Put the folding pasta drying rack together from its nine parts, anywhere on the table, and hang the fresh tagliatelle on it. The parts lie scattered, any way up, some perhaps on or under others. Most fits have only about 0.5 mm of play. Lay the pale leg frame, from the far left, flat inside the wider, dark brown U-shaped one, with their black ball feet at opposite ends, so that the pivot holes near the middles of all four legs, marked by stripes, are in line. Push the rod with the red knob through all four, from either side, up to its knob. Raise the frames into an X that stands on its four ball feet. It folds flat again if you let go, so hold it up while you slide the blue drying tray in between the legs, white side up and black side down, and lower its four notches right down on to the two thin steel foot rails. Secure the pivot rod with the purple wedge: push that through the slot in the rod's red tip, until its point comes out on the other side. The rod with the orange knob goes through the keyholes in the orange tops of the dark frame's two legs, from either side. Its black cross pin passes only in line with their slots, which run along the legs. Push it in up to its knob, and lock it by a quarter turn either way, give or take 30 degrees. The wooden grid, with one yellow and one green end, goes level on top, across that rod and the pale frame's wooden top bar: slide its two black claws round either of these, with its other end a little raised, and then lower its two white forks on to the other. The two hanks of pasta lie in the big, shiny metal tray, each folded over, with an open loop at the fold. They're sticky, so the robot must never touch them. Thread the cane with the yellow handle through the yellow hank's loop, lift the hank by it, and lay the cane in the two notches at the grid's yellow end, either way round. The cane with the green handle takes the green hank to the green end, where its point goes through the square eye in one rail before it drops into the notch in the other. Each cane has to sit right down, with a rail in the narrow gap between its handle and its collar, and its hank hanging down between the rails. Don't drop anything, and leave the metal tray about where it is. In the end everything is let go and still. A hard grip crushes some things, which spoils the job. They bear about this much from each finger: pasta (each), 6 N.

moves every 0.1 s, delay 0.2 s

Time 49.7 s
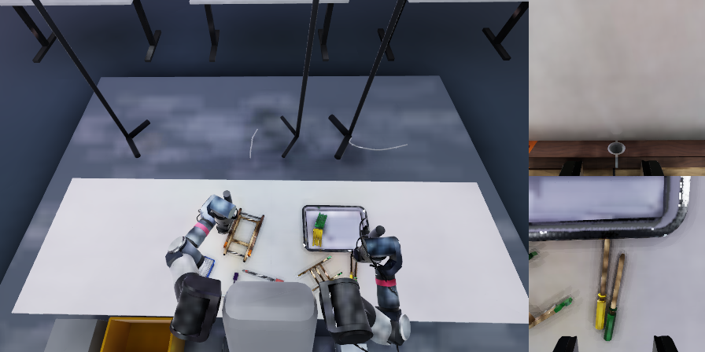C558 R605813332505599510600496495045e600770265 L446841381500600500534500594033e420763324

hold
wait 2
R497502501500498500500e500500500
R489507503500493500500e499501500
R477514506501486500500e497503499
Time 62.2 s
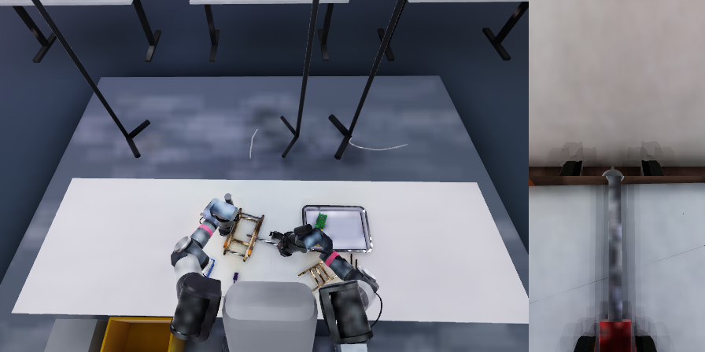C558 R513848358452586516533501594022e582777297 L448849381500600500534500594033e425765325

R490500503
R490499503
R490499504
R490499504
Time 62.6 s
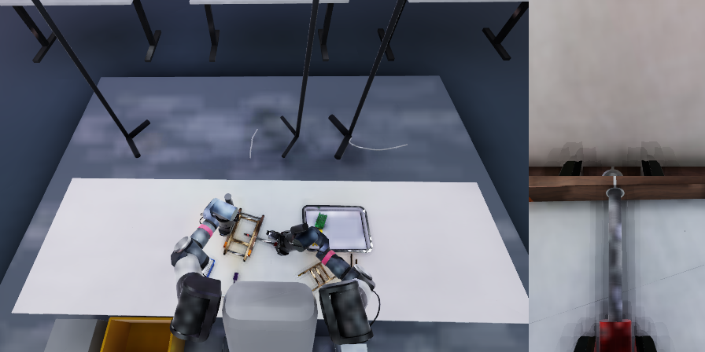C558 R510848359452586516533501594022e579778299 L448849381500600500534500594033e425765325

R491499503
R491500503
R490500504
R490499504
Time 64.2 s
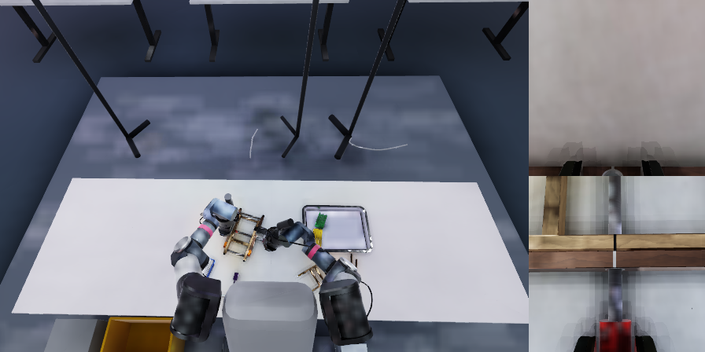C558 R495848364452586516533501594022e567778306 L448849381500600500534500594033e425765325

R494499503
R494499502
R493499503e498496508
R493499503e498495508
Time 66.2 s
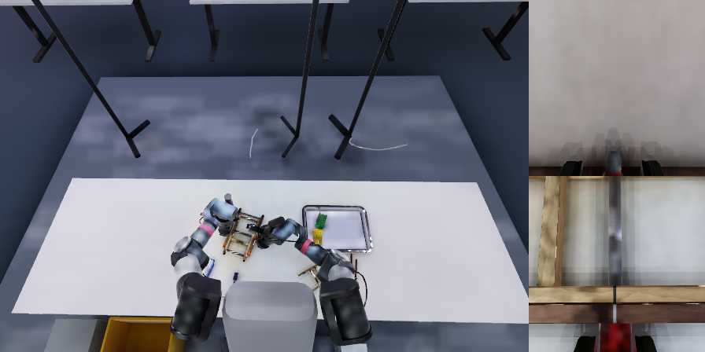C558 R486848367452586516533501594022e561775313 L448849381500600500534500594033e425765325

R494499501e499495507
R500500500 L502500499
R500500500 L503500499
L503500499
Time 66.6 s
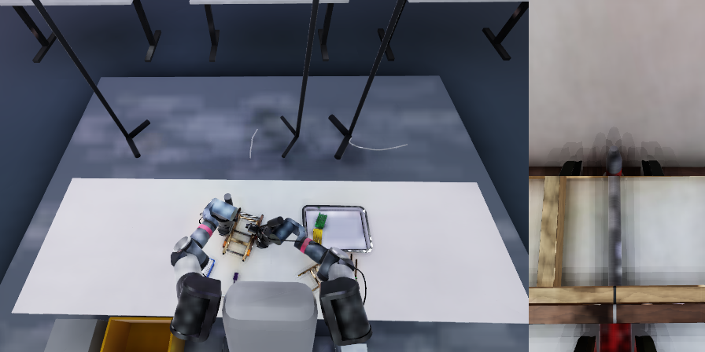C558 R486848368452586516533501594022e561774315 L447849381499600500533500594033e424765325

L503500499
L503500499
L491483503
L479467508
L477456510
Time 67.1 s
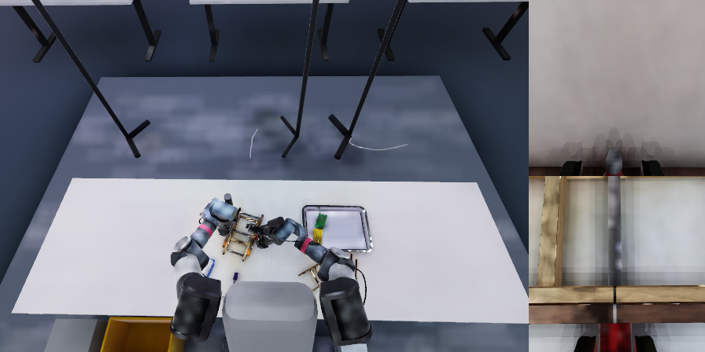C558 R486848368452586516533501594021e561774315 L447848381500600500534501594033e423764325

L481452507
L491449505
L494448504
L496448503
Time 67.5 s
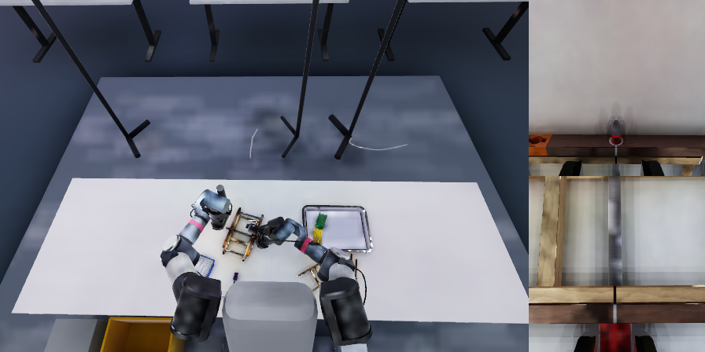C558 R486848368452586516533501594022e561774314 L441831383501600499534501594033e415759325

L496448503
L496449503e485471508
L496448503e485467509
L494469502
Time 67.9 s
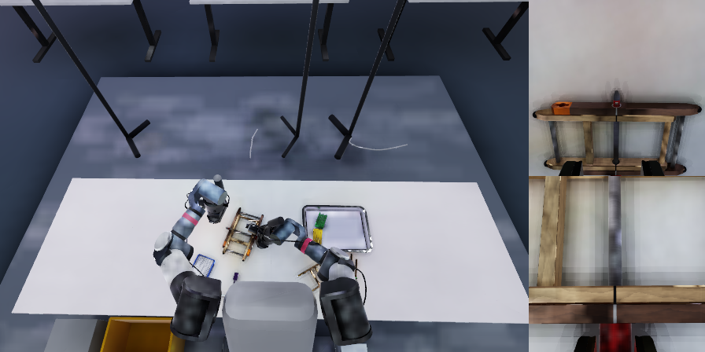C558 R486848368452586516533501594022e561774314 L441810383501600499534501594033e410752327

L496491502
L496501500
L497500500
L497500500
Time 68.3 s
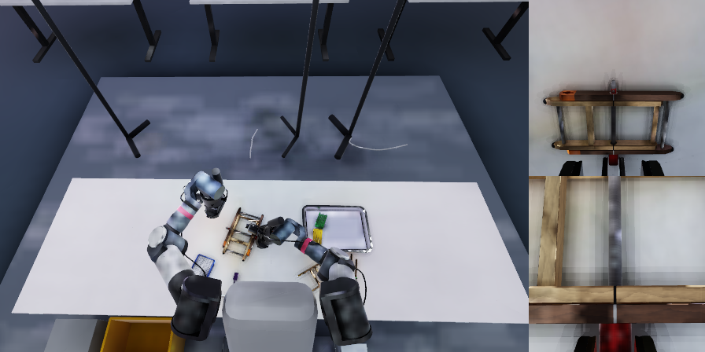C558 R486848368452586516533501594022e561774314 L441799384501600500534500594033e407745330

L496500500
L497500500
L498500500
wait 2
L499501500501501500500e499501499
L501504498500503500500e499503498
L504507496500505498500e499506496
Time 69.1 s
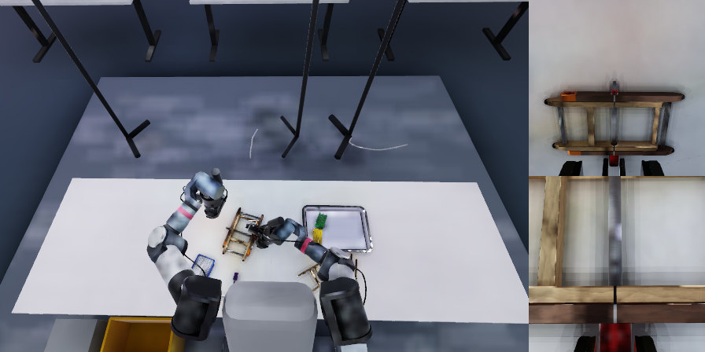C558 R486848368452586516533501594022e561774314 L440799384500600500534500594033e407745329

L507511493500507496500e498511493
L508516489500510495500e498514491
L510518487500512494500e498517488
L511520484499513494500e499519486
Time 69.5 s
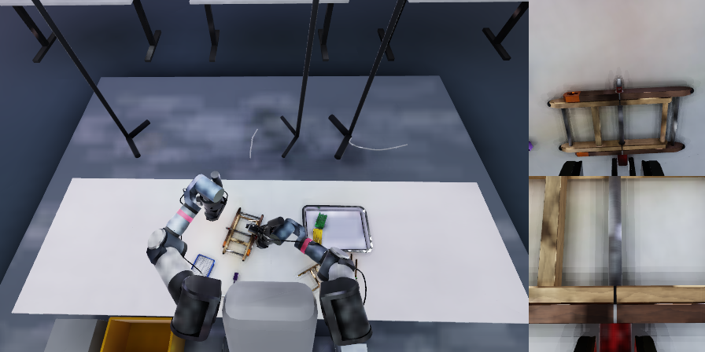C558 R486848368452586516533501594022e561774314 L442804380504600499544499590033e406749326

L512521482500515492500e498520484
L512523480501516491500e497522479
L510523478502516491500e497523476
L510522476502516490500e497524473
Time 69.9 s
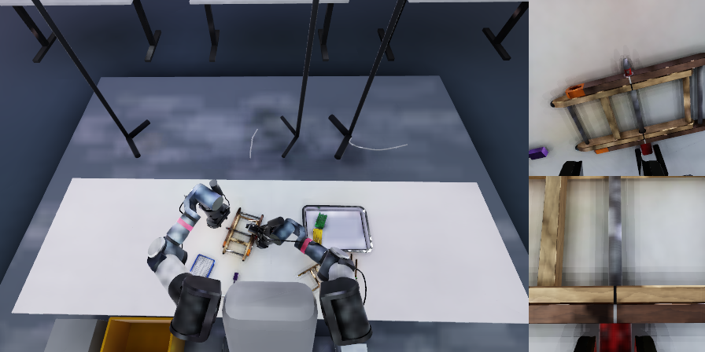C558 R486848368452586516533501594022e561774314 L445811374513599497560495580033e405756321

L509521474503516490500e497523470
L507521474505516490500e497522466
L505520473506515490500e497521463
L502518472507514491500e498519460
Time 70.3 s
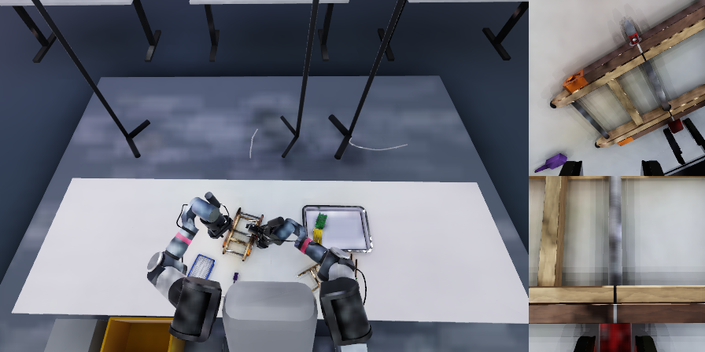C558 R486848368452586516533501594022e561774314 L449821364525597496577483562033e404765309

L499516472509514492500e498517457
L495514472510513493500e499514454
L491512471510511494500e500511453
L488510471511510495500e501507452
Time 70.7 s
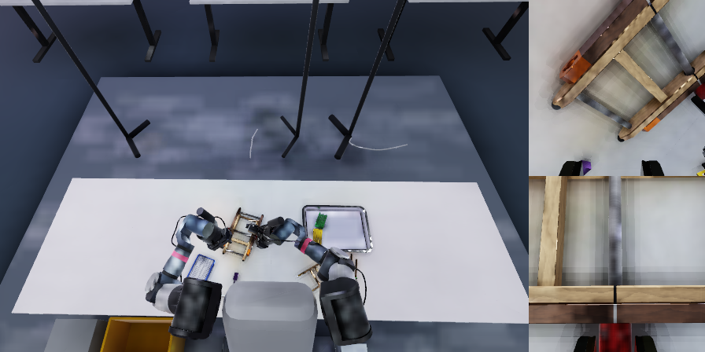C558 R486848368452586516533501594022e561774314 L449828352537593499585467540033e403772293

L484508471511510498500e502504451
L480507471511510500500e504500452
L477505471512509502500e505497451
L474503471512508504500e506493451
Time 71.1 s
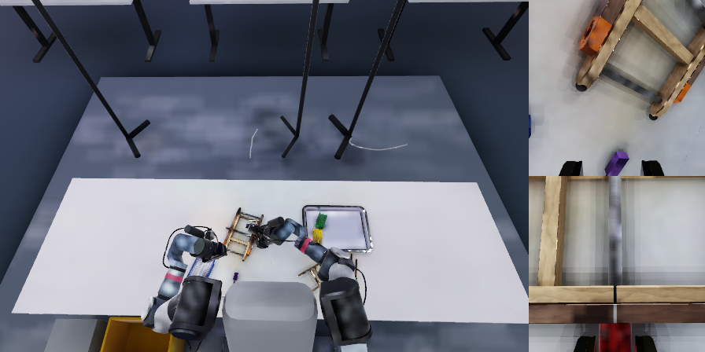C558 R486848368452586516533501594022e561774314 L443832340542590507588457518033e403775273

L472501470511508506500e507490453
L470499470510508507500e507487456
L469497470509508508500e508485458
L469496470508508510500e509483461
